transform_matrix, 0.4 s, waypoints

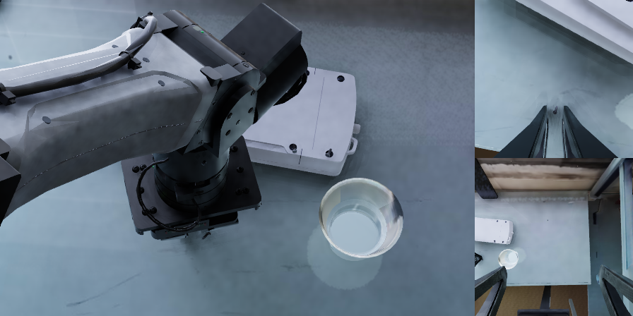R 283 -275 308, 48 0 -88, 0 -100 0, 98. L 254 39 14, -4 2 -100, 31 -95 -3, 18. Camera 1 -1 719, 41 0 -91, 7 -100 3
right matrix: 0.877 0.000 0.480 0.283 -0.001 -1.000 0.002 -0.275 0.480 -0.002 -0.877 0.308; gripper: 0.098
left matrix: 0.949 0.312 -0.043 0.254 0.313 -0.950 0.022 0.039 -0.034 -0.035 -0.999 0.014; gripper: 0.018

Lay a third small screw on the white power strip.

right matrix: 0.877 0.000 0.480 0.283 -0.001 -1.000 0.002 -0.275 0.480 -0.003 -0.877 0.308
left matrix: 0.949 0.311 -0.056 0.252 0.314 -0.949 0.041 0.042 -0.041 -0.056 -0.998 0.009; gripper: 0.007
